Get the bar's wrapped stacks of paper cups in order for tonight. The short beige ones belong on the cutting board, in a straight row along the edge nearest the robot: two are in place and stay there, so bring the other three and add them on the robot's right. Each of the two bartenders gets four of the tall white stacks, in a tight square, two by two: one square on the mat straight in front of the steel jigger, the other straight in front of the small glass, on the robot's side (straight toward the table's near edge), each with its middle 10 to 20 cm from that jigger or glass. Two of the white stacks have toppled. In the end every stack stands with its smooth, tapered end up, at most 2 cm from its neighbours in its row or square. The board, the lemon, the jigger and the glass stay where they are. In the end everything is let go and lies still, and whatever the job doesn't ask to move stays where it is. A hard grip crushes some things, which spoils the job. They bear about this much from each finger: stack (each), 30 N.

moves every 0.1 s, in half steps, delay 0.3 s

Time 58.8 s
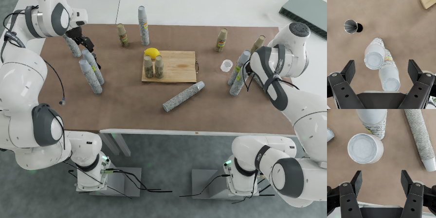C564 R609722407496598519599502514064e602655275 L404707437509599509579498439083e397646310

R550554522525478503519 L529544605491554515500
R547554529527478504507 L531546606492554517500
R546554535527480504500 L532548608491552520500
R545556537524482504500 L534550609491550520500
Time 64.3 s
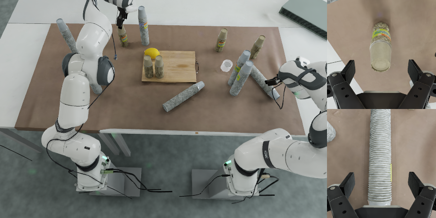C564 R648761426475586545587500549084e630651300 L436738509475597508471500404083e419688390

R496502498
hold
hold
hold
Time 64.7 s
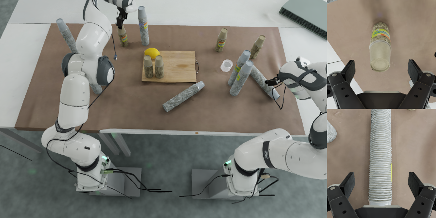C564 R647761426475586545587500549084e630651299 L436738509475597507471500404083e419687390

hold
L495530503
L487560506
L488558503
L482566498
L481566496
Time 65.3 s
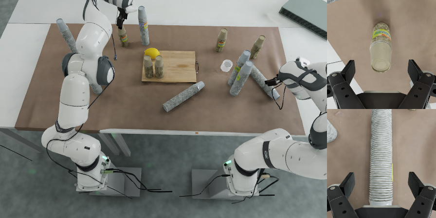C564 R647761426475586545587500549084e630651299 L436740509475597508471501404083e419687390

L481558496
L481554496
L485538495
L490524495
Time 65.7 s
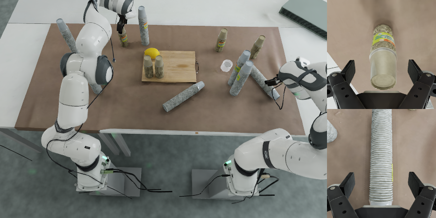C564 R647761426475586545587500549084e630651299 L434751511476597508471501404083e418687390

L492510495
L495502496
L495498496
L496496498
